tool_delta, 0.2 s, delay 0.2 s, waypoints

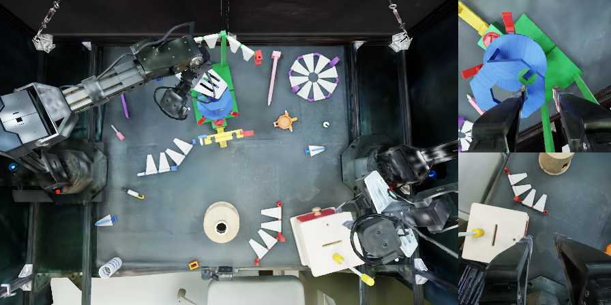R 252 558 -85, -47 85 -24, -45 0 89, 24. L -58 705 244, -1 100 0, -84 -1 54, 32. Camera 857, 2 100 9, 100 -2 0

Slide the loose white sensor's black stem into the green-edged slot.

R500500501501501500499 L562488441500500487501
